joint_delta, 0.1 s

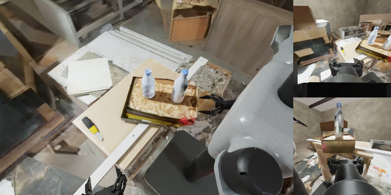R joints -29 13 -105 130 3 32 69, 212 -142 21, 84 48 -26, 51 -86 3, 89. L joints 134 -47 -113 -123 -52 34 50, 300 439 204, 74 -34 -58, -42 -91 -1, 89. Camera 128 412 802, 36 -42 -83, -75 -66 0

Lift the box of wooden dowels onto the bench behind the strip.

R494527488497483501523500
